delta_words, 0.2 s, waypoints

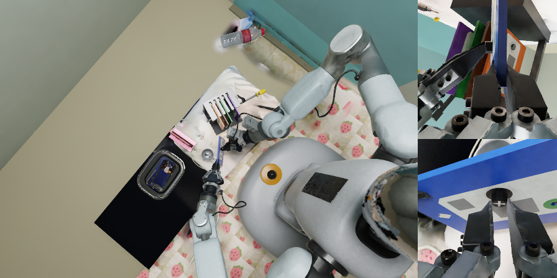R 63 1168 78, -61 75 -25, 18 44 88, 10. L 37 1149 24, 21 51 84, -96 26 9, 5. Camera 1286, 0 99 10, 100 0 0

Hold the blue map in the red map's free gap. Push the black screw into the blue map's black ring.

R left 1 away 1 tipaway 0 open 13 L left 1 tipaway 0 close 5
